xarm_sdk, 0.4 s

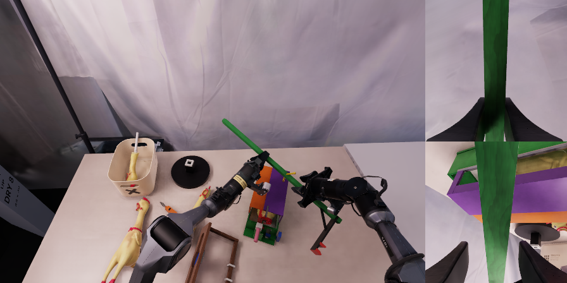R 362 -254 230, 60 35 -72, -67 72 -20, 44. L 464 -144 270, 66 -73 18, 34 8 -94, 16. Camera -63 51 894, 70 -1 -71, -3 -100 -2
right.set_servo_cartesian([362.0, -254.0, 230.5, -164.6, 41.4, -126.9])
right.set_gripper_position(374)
left.set_servo_cartesian([463.9, -144.3, 269.5, -79.2, 17.8, -134.2])
left.set_gripper_position(135)

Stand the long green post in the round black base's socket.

right.set_servo_cartesian([335.9, -268.8, 260.6, -164.6, 41.0, -126.6])
right.set_gripper_position(381)
left.set_servo_cartesian([463.7, -144.2, 272.9, -78.4, 17.0, -133.8])
left.set_gripper_position(0)
